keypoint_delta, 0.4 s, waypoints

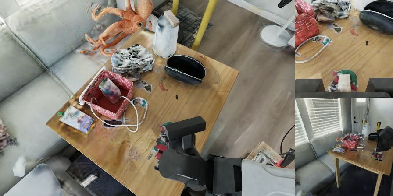R 86 529 123, -22 56 80, 96 0 27, 23. Camera 545, 1 89 45, 100 -1 0

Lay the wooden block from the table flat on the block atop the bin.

R501476502504500501496500499
